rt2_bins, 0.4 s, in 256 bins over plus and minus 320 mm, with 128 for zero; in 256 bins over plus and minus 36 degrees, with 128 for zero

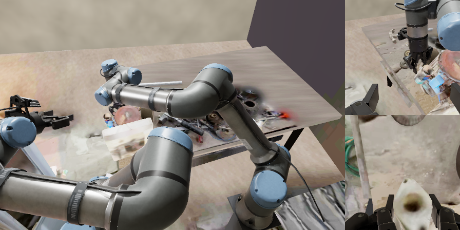R 580 130 88, -21 -8 -97, 2 -100 7, 45. L 395 343 363, 70 -51 -50, -54 -84 9, 88. Camera -256 90 953, 67 -17 -72, -25 -97 0

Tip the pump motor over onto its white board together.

0 124 127 129 130 127 127 240 128 127 127 127 126 125 0
